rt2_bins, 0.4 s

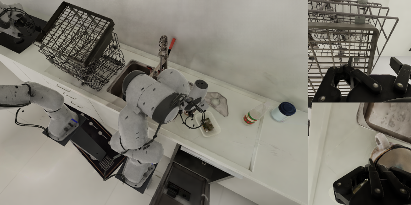R 420 -451 317, 0 1 -100, 95 32 0, 6. L 352 653 638, 49 2 -87, 0 100 2, 89. Camera -160 -481 1370, 45 24 -86, 47 -88 0

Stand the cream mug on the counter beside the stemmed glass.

0 128 128 119 128 128 127 254 128 128 128 128 128 128 0
